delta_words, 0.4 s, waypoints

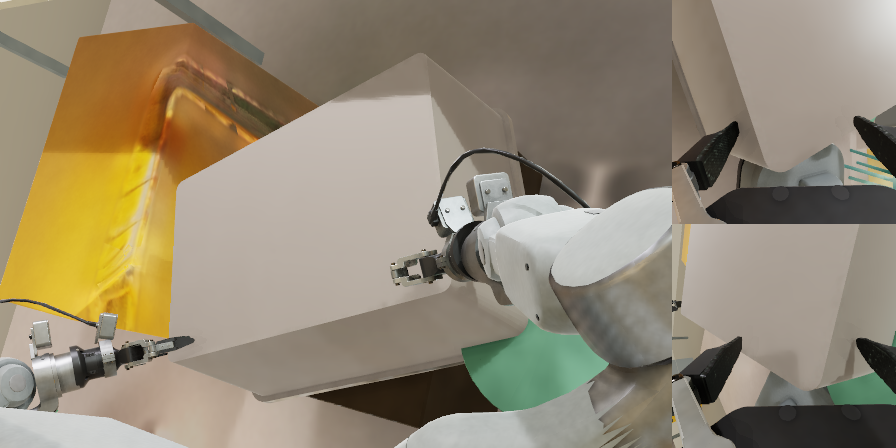R -454 885 282, -70 69 16, 71 67 23, 100. L -916 895 234, 59 76 27, 80 -59 -10, 100. Camera 710, -54 78 33, 82 57 0

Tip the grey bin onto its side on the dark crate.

R left 16 up 18 near 48 cw 3 tipleft 3 L right 27 up 18 away 7 tipaway 1 cw 7 tipright 5
